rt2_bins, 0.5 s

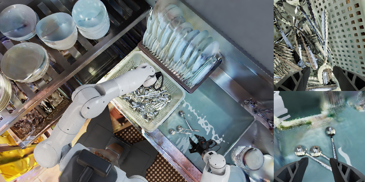R 353 -427 181, 38 45 -81, 77 -64 0, 36. L 544 -43 267, 23 -13 -96, 79 -56 26, 37. Camera 233 -88 1367, 19 9 -98, 45 -89 0

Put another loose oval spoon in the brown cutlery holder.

0 128 128 128 128 128 128 140 128 126 126 128 128 128 145
